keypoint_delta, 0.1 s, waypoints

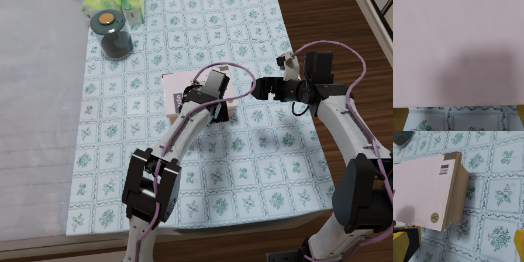R 194 693 491, -53 63 56, 85 43 31, 94. L 3 784 450, -6 90 43, 99 -1 14, 94. Camera 874, -2 89 45, 100 2 0

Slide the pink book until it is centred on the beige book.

R499498500497503499506505500 L497499507490500503499496503
